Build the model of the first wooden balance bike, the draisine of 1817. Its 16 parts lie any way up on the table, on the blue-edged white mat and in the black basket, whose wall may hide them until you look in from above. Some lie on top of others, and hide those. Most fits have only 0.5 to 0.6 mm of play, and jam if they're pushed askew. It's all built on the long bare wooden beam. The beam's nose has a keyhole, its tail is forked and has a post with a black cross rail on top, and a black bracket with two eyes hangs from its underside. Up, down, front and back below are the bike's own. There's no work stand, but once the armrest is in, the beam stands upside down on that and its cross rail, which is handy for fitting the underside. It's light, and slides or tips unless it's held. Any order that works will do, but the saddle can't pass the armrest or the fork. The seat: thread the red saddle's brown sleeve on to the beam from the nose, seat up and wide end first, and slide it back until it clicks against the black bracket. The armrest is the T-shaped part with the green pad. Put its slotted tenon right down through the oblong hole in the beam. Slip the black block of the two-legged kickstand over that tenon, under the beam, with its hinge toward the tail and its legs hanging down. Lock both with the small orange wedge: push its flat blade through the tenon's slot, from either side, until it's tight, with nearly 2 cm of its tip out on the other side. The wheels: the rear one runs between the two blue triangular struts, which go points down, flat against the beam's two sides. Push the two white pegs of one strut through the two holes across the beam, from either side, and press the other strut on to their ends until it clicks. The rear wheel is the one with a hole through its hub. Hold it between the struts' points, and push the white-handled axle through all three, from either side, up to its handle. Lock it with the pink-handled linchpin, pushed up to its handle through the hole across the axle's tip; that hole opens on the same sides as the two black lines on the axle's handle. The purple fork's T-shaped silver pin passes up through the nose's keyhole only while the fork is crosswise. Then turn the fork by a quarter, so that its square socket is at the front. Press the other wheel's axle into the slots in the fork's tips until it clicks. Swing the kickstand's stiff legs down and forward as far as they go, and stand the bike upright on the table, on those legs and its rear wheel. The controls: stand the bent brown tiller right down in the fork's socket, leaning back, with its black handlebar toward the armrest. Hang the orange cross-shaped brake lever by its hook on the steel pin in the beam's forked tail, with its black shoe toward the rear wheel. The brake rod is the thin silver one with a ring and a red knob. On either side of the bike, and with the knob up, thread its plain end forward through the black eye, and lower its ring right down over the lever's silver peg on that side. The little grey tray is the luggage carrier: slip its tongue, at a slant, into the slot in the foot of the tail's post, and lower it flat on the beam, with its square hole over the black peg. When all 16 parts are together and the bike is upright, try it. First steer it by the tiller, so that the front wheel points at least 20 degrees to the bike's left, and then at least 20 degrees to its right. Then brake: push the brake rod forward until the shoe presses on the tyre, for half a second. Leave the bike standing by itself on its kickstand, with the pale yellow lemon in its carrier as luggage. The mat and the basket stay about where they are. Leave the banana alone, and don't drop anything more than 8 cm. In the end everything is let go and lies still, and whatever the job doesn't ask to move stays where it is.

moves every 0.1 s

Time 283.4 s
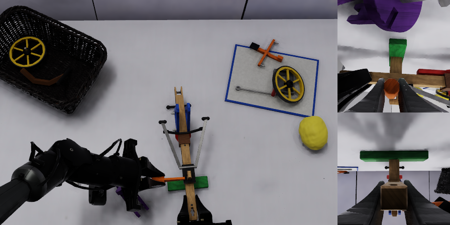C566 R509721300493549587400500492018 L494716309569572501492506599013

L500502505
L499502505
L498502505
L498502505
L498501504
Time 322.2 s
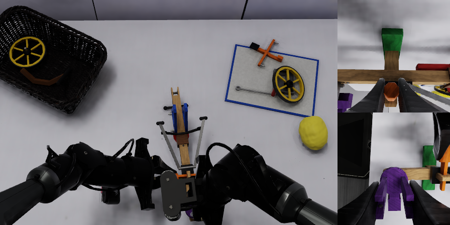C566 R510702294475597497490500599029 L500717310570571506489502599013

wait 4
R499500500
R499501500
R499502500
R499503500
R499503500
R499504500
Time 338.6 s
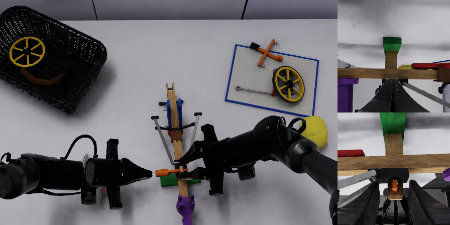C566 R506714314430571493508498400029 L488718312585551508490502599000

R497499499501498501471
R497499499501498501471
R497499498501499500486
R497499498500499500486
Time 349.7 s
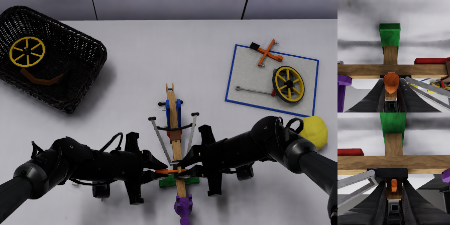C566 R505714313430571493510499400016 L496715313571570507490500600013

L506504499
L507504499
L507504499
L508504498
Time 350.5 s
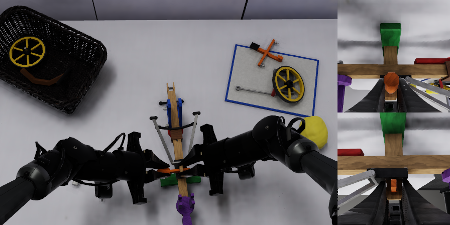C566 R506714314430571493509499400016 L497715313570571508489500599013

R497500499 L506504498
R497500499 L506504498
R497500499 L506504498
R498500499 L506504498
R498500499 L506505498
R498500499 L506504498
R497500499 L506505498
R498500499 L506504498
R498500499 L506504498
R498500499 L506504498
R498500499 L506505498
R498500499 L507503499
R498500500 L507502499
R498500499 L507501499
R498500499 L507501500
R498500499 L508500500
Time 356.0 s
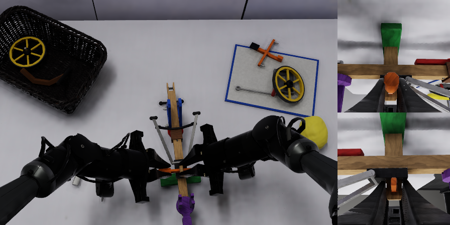C566 R506714314430571493509499400016 L497715314567574507489501599013

R498500499 L508497500
R498500499 L507497500
R498500499 L507497500
R498500499 L507497500
R498500500 L507497500
L507497500
R498500499 L507497500
R498500499 L507497500
R498500500 L507497500
R498500499 L507497500
R498500499 L507497500
R498500499 L504498500500501500490
R498500500 L502498500
R498500499 L501499500501500500490
R498500499 L501499500501500500514
R498500500 L501499500501500500511
L502499498500501499508
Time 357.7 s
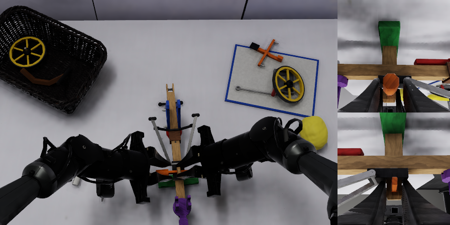C566 R504714313430571492510499400016 L497716313566575507489501599024

R503500502 L501497500
R504500504 L501496501
R504500504 L500495501
R503500503 L500496501
R503500503 L500496501
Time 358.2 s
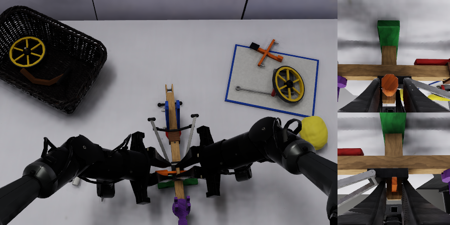C566 R504714313430571492510499401016 L498716313567574506490501599024

R503500502 L501496500
R502500502 L501496500
R502500502 L500497501
L500497501
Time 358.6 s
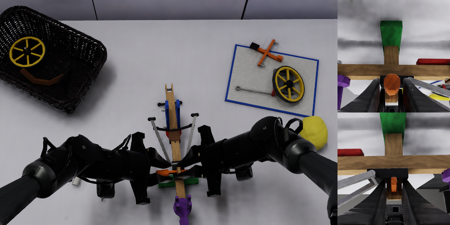C566 R504714313430571492509499400016 L498715313567574506490501599024

L501497501
L501498501
hold
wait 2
R500500500500500500514
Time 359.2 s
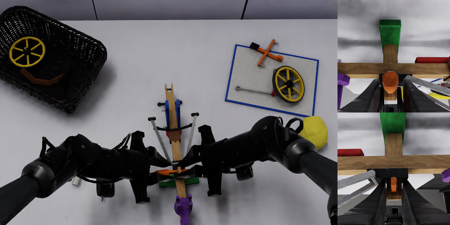C566 R505714313430571492510499400016 L498715313567574506490501599024

R500500500500500500511
R500500500500500500509
hold
R500501498
R500501498
R500501498
R500501498
R500501498
R500501498
R500501498
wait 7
R507492501 L493493499
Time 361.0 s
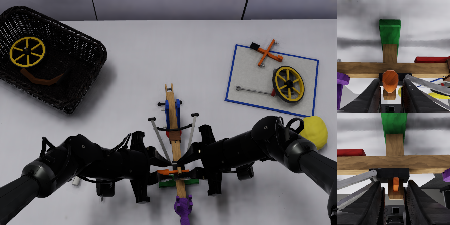C566 R505714313430571493509499400026 L498715313567574506490501599024

R515484502 L487486498
R514476509504496500500 L479480499501503500500
R510471515509492500500 L474479499501505501500
R500471523514487500500 L478491507503512501500
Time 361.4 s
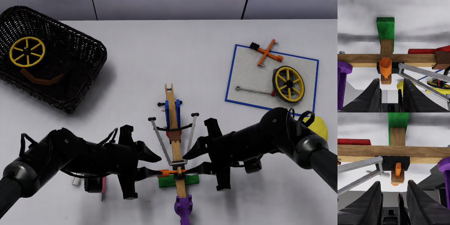C566 R508706316431572492517505402026 L491707315568573505493499600024

R492471527518485500500 L483503513505517500500
R489472529519484499506 L487513517507521498500
R487476528519484498506 L487518517508522497500
R487478526519483498500 L489516519506517494500
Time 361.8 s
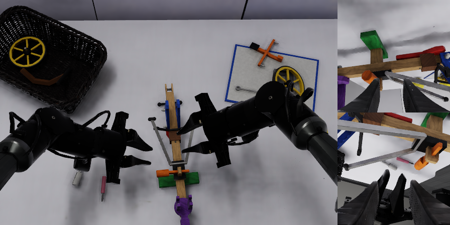C566 R505698325432574495531522407031 L487711321570571498511492599024

R486478525520483497500 L491512522504512491500
R487477525521483497500 L497506523498500490500
R487476525521484496500 L502501522494492490500
R488475525521484496500 L504498520491486490500
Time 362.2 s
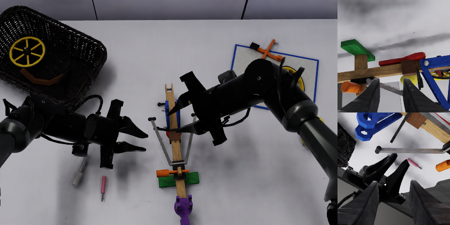C566 R501690334436577501549541423031 L485713330578563498508493599024

R489474525521485495500 L505496519489484489500
R490473525522486495500 L504498513491489492500
R490473524522486495500 L503500506495494496500
R490471524523487494500 L502501501497498498500
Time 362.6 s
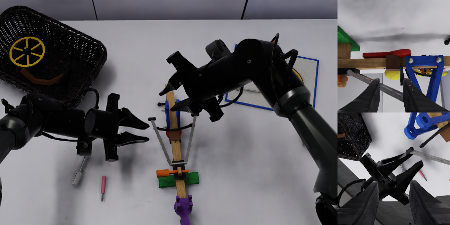C566 R498681342440579509562553442031 L486712334581559503497499600024

R491470524523487494500 L501502499
R492471524523488493500 L501502498
R494472523523489492500 L501502498
R497495523520490488500 L501502498
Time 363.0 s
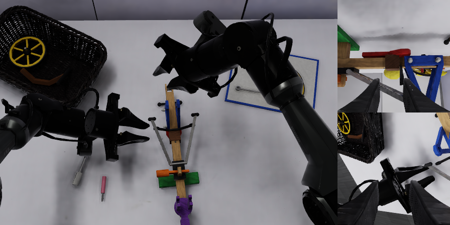C566 R496673348445581519571558461031 L486712334581558503497499600024

R499517523517490484500 L501502498
R501535522514491481500 L500502498
R502542521512491480500
R502531517510493485500
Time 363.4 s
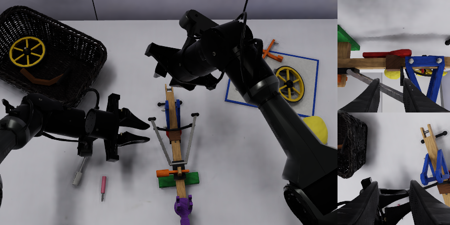C566 R496684353460589523585545475031 L486712334581558502497500600024

R501528517511492486500
R501529519512491485500
R499520517511493489500
R500523517511492487500
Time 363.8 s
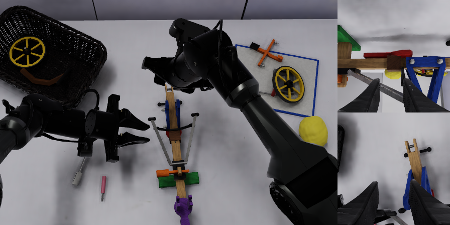C566 R498696356474593526594531485031 L486712333581558502497501600024

R500523518511491487500
R499518516510492489500
R499517515509492490500
R498515515509492491500
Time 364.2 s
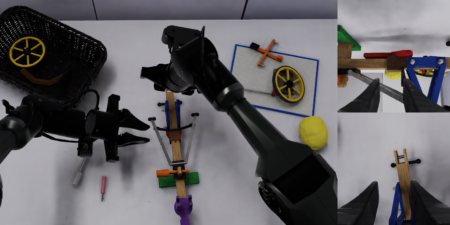C566 R499703359484594529598519494031 L486712333581558502497501600024

R498513515509492491500
R497510513508493492500
R497507512508493494500
R497505511507494495500
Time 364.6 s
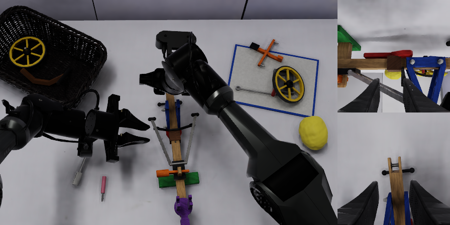C566 R500708361491594532600510501031 L486712333581558502497501600024

R497504510507494496500
R497505510506495496500
R496505510506495496500
R497506509505495495500
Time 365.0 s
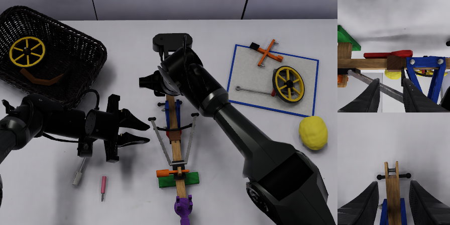C566 R500711362495594534600504505031 L486712333581558502497501600024

R496503508505496497500
R496499507505497499500
R496497506504498500500
R496496506504498500500
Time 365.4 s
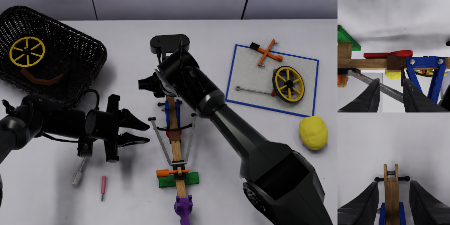C566 R500712362497593535600501507031 L486712333581558502497501600024

R496497506503498501500
R496497506503498501500
R496497506503498501500
R497496505503499501500
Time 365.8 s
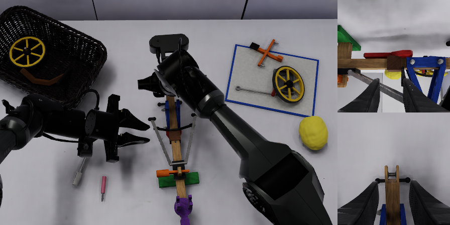C566 R499712363496593537600501508031 L486712333581558502497501600024

R498496504
R499498502
R499498501
hold
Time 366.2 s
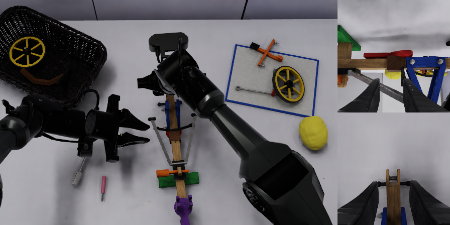C566 R499711364495592538600501509031 L486712333581558502497501600024

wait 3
R500508503
R500515506
R500517507499500499500
R500518506
R501515506
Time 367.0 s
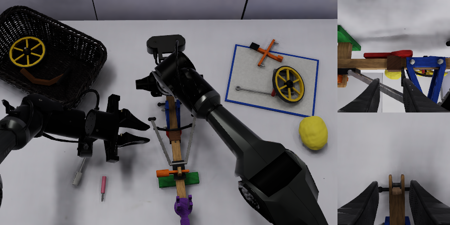C566 R498716365496593538600501509031 L486712333581558502497501600024

R502513505
R502511505
R502510506
R503508506
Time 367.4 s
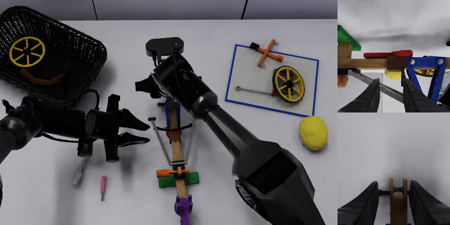C566 R498719366496593537600501509031 L486712333581558502497501600024

R503508506
R504508506
R504507506
R504505505
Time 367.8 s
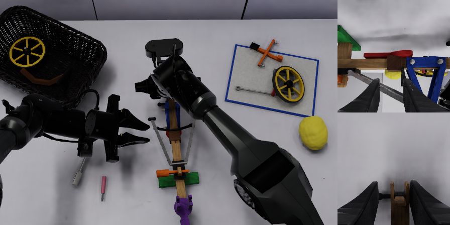C566 R497721367496593537600501510031 L486712333581558502497501600024

R504504505
R505502504500500500469
R505502504500500500469
R505502503500500500483
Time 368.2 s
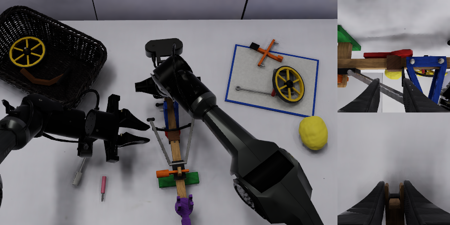C566 R497722367496593537599500510018 L486712333581558502497501600024

R504502503500501501483
R504502503500501501483
R504502503
R504502503
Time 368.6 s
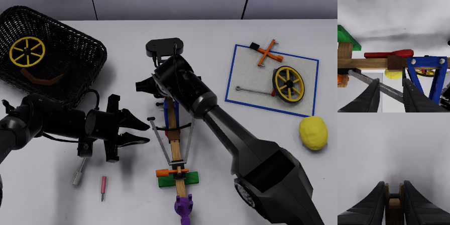C566 R498721367495592538599501510018 L486712333581558502497501600024

R503502502
R502502501
R501502499
R501502499
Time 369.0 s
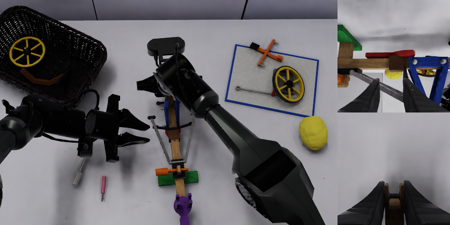C566 R498721368495592538600502510018 L486712333581558502497501600024

R501502499
hold
hold
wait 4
L508505501500501500476
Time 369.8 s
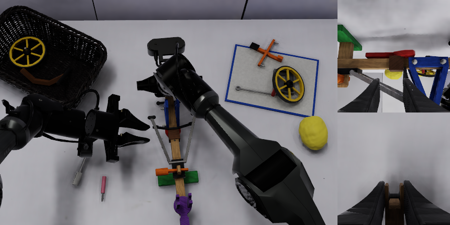C566 R498721368495592538599502510018 L486712333581558502497501600017

L515509502501501500476
L521513503501501500489
L524515505
L520508505
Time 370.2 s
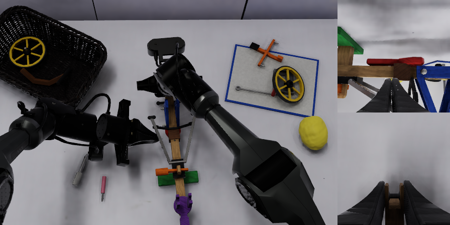C566 R498721368495592538599502510018 L492717332582557499498503600000

L517500505503500502500
L513487502503500502500
L511479499503500501500
L508475494503500501500
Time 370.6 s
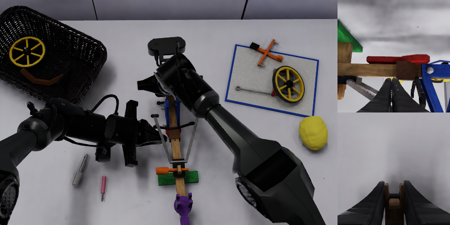C566 R498721368495592538599502510018 L495716332581559500497504600000

L509473488504501501500
L510473481503501500500
R498500498 L512473477503502499500
R499500499 L513477475503503498500
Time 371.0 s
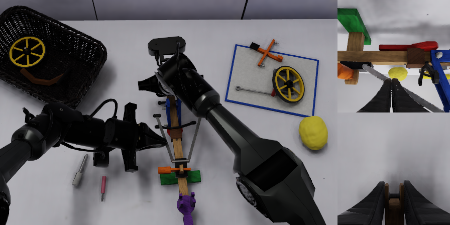C566 R499721368495592538599501511018 L496710327580560502496502600000

R498500499 L512481477503503498500
R498500498 L507489484
R498500498 L504493489
R498500498 L503495492
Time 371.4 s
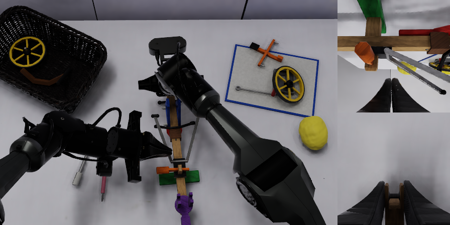C566 R499721368495592538600501510018 L498707320581558500498503600000

R498501498 L503495493
R498501499 L502497494
R498500499 L502498494
L502498495
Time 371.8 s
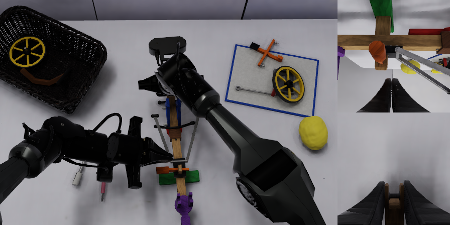C566 R499721368495592538600501509018 L498707318581558500498503600000

L501497498503500500500
L501497501503500500500
L501497502503500500500
L501497502503500501500
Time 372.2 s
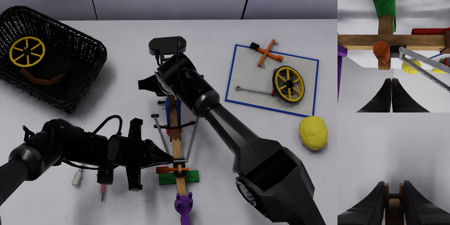C566 R499721368495592538600501509018 L499707317581558500498503600000

L500497502503500501500
L500498502
hold
hold
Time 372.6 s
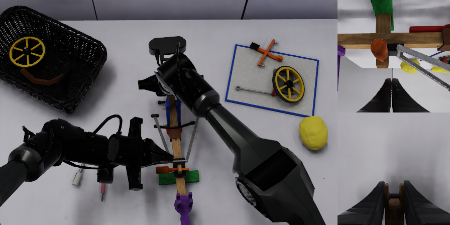C566 R499721368495592538600501509018 L499706317581558501498501600000

hold
hold
L492494501498498499500
L485488503496496498500
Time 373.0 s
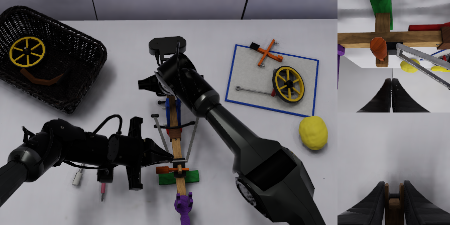C566 R499721368495592538600501509018 L498705318581558502497500600000

L485487505490491496500
L488490507484488494500
L493492508481486493500
L496491509481486492500
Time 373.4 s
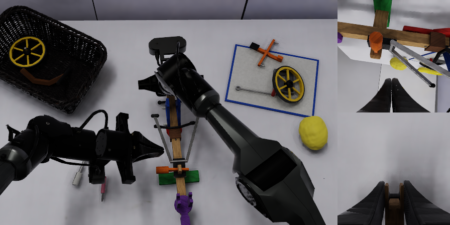C566 R499721368495592538600501509018 L494703321583556505484514598000

L498490511480485491518
L498490512480485490518
L498491513480485490513
L498492513480485490500
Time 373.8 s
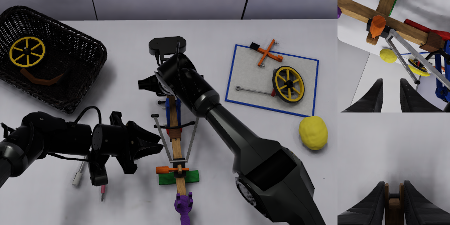C566 R499721368495592538600501509018 L493700324586551509470534589017

L497492513479485490500
L497492513479486489500
L497494512479486489500
L497496512479486489500
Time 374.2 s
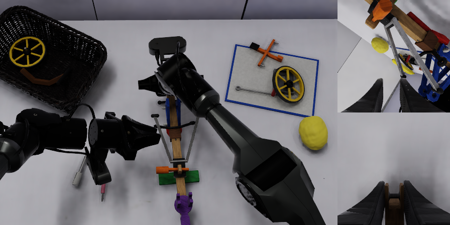C566 R499721368495592538600501509018 L491699328588546514460554574017

L496502510478487490500
L496507508477488491500
L496512505478489492500
L496513504480490493500
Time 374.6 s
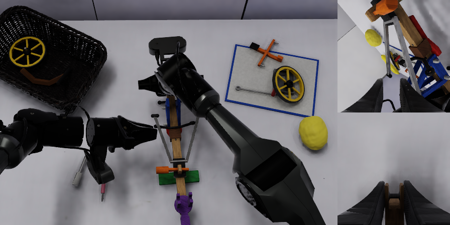C566 R499721368495592538600501509018 L490702330588544516455570555017

L497512503483492494500
L498508500487495495500
L499507499489496495500
L499507498489496495500
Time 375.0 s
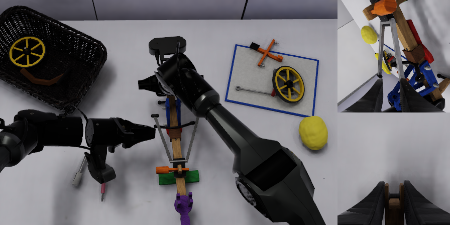C566 R499721368495592538600501509018 L489705331588544517454577544017

L499509498488495495500
L498510498488495495500
L498509499488495495500
L499506499490497496500
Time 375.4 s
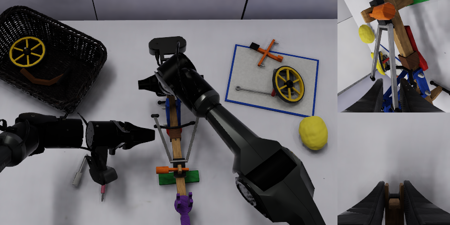C566 R499721368495592538600501509018 L489708331588544517453581535017

L499503498493498497500
L500501498495499497500
L500500498496500497500
L501500498496500497500
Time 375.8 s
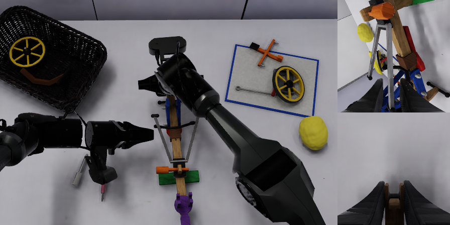C566 R499721368495592538600501509018 L488708331588543517453582532017

L501500498496500497500
L501500499497500498500
hold
hold
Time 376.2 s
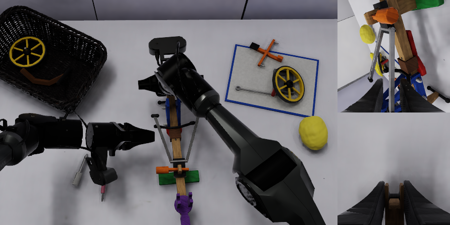C566 R499721368495592538600501509018 L489708330589542515455584529017

hold
hold
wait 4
L509504502
L518508504501500501500
